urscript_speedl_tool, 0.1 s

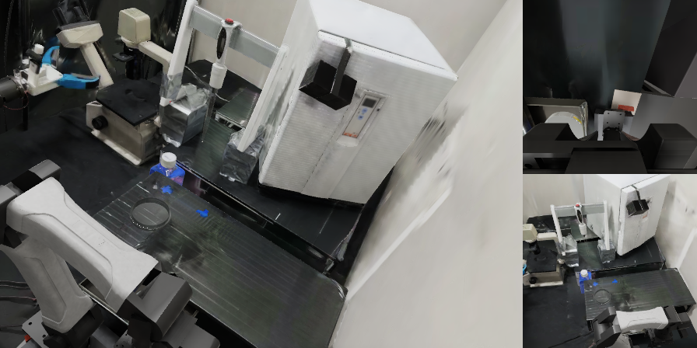R -45 698 258, 0 100 2, -44 2 -90, 43. Camera 699, 19 64 74, 96 -28 0

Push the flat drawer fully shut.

speedl(in_tool([-0.005, -0.051, 0.013, 0.01, -0.02, 0.03]), a=5)
rq_move(103)
